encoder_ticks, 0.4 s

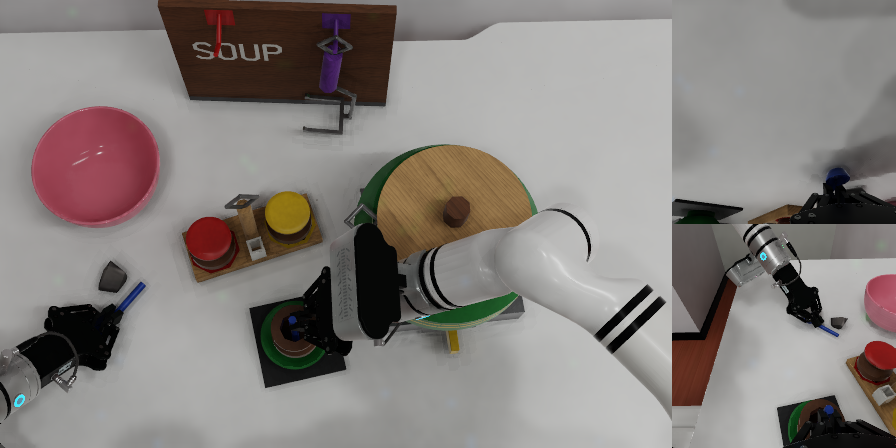R joints 35 110 -117 -74 -109 -63 119, 300 41 104, 0 65 -76, 100 1 0, 7. L joints 2 -108 85 50 86 54 -255, 334 264 13, 57 -50 -65, 65 76 0, 7. Camera 99 11 1040, 31 -1 -95, -4 -100 0
2446,3300,717,1206,812,1332,3405,7,2072,819,3010,2614,3023,2663,-850,7

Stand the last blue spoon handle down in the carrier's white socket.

2446,3300,717,1206,812,1332,3405,0,2109,839,3030,2720,3053,2664,-940,0
